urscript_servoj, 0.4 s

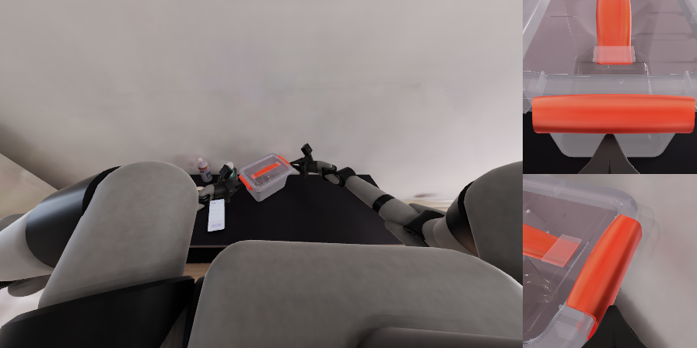R joints -20 32 -29 -82 25 1 -39, 616 -72 128, 49 81 -34, 86 -51 0, 0. L joints -11 70 -44 -107 41 -16 -20, 481 166 116, 59 -73 -35, -78 -63 0, 0. Torso joints 280. Base. Camera 61 60 623, 70 2 -72, 4 -100 0
servoj([-0.3426, 0.5639, -0.5104, -1.4278, 0.4392, 0.0105, -0.6783]) # right
rq_move(255) # right
servoj([-0.1938, 1.2272, -0.7598, -1.8741, 0.7235, -0.2822, -0.3417]) # left
rq_move(255) # left
set_torso([0.280])
set_base([0.000, 0.000, 0.0000])

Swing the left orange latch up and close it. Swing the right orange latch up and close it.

servoj([-0.3425, 0.5863, -0.5193, -1.4547, 0.4581, 0.0248, -0.6650]) # right
servoj([-0.2071, 1.2360, -0.7618, -1.8922, 0.7348, -0.2761, -0.3355]) # left
set_base([0.000, 0.000, 0.0003])
